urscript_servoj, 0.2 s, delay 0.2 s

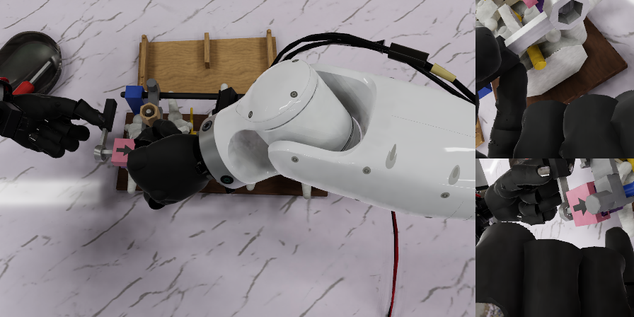R joints -36 -62 8 -99 -116 -37 -19, 366 100 136, 44 11 -89, 27 -96 1, 42, tips -25 -113 211, -14 -165 206, -24 -125 103, -9 -127 94, 10 -120 89. L joints 59 -47 -52 -62 -20 47 -59, 440 208 94, 8 -100 4, -5 -4 -100, 12, tips 3 150 191, 4 160 183, -15 136 94, 0 135 82, 16 127 79. Camera 151 -2 700, 35 2 -93, 0 -100 -2
servoj([-0.6316, -1.0833, 0.1361, -1.7224, -2.0316, -0.6376, -0.3257]) # right
rq_move(141) # right
set_thumb([-0.025, -0.113, 0.211]) # right
set_index([-0.014, -0.165, 0.206]) # right
set_middle([-0.024, -0.125, 0.103]) # right
set_ring([-0.009, -0.127, 0.094]) # right
set_little([0.010, -0.120, 0.089]) # right
servoj([1.0277, -0.8142, -0.9103, -1.0906, -0.3544, 0.8203, -1.0266]) # left
rq_move(223) # left
set_thumb([0.003, 0.150, 0.191]) # left
set_index([0.004, 0.160, 0.183]) # left
set_middle([-0.015, 0.136, 0.094]) # left
set_ring([0.000, 0.135, 0.082]) # left
set_little([0.016, 0.127, 0.079]) # left

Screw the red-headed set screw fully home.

rq_move(132) # right
set_index([-0.013, -0.164, 0.205]) # right
servoj([1.0366, -0.8243, -0.9170, -1.1123, -0.3589, 0.8409, -1.0083]) # left
rq_move(255) # left
set_thumb([0.002, 0.150, 0.191]) # left
